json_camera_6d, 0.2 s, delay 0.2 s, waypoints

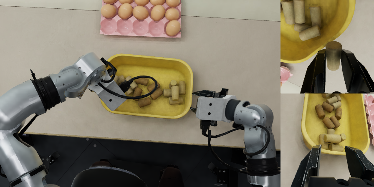R 138 20 822, -68 -16 72, 11 -99 -11, 33. L -108 -21 842, -3 19 98, -74 65 -15, 18. Camera 904, 0 -25 -97
{"right": {"position": [0.138, 0.020, 0.822], "rotation": [-0.728, 0.000, -0.685, 0.108, -0.987, -0.115], "gripper": 0.033}, "left": {"position": [-0.108, -0.021, 0.842], "rotation": [0.669, 0.733, -0.120, -0.743, 0.654, -0.145], "gripper": 0.018}}

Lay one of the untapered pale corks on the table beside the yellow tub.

{"right": {"position": [0.136, 0.018, 0.825], "rotation": [-0.772, 0.148, -0.618, -0.068, -0.986, -0.151], "gripper": 0.032}, "left": {"position": [-0.125, -0.009, 0.846], "rotation": [0.499, 0.855, -0.145, -0.867, 0.487, -0.110], "gripper": 0.006}}
